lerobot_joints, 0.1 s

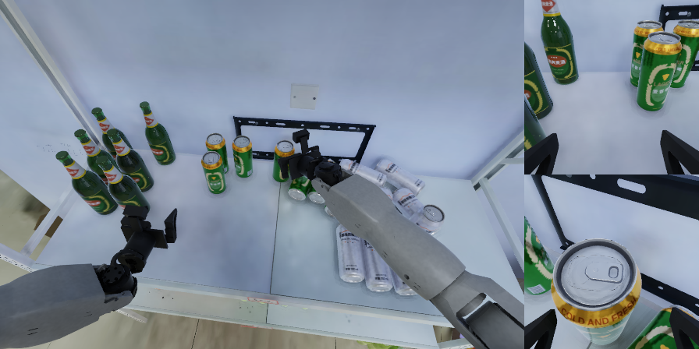R joints -35 -21 54 80 -45 -27 -12, 723 53 136, 73 46 -50, 53 -85 0, 88. L joints -2 81 -51 -117 60 -29 -42, 456 391 154, 97 3 -24, 3 -100 -1, 80. Torso joints -37. Base. Head 8 52. Camera 149 68 767, 61 9 -79, 15 -99 0
{"right_j1.pos": -34.8, "right_j2.pos": -21.2, "right_j3.pos": 54.1, "right_j4.pos": 79.7, "right_j5.pos": -45.3, "right_j6.pos": -27.0, "right_j7.pos": -12.1, "right_grip.pos": 98, "left_j1.pos": -2.4, "left_j2.pos": 80.5, "left_j3.pos": -50.9, "left_j4.pos": -117.2, "left_j5.pos": 60.4, "left_j6.pos": -28.6, "left_j7.pos": -42.1, "left_grip.pos": 89, "t1.pos": -37.1, "forward.pos": 0.0, "left.pos": 0.0, "turn_left.pos": 0.0, "pan.pos": 8.0, "tilt.pos": 52.4}

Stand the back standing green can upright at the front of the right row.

{"right_j1.pos": -35.7, "right_j2.pos": -20.0, "right_j3.pos": 54.4, "right_j4.pos": 77.1, "right_j5.pos": -44.9, "right_j6.pos": -26.2, "right_j7.pos": -11.4, "right_grip.pos": 100, "left_j1.pos": -2.4, "left_j2.pos": 80.5, "left_j3.pos": -50.9, "left_j4.pos": -117.2, "left_j5.pos": 60.4, "left_j6.pos": -28.6, "left_j7.pos": -42.1, "left_grip.pos": 90, "t1.pos": -37.1, "forward.pos": -0.1, "left.pos": 0.1, "turn_left.pos": 0.0, "pan.pos": 8.0, "tilt.pos": 52.4}
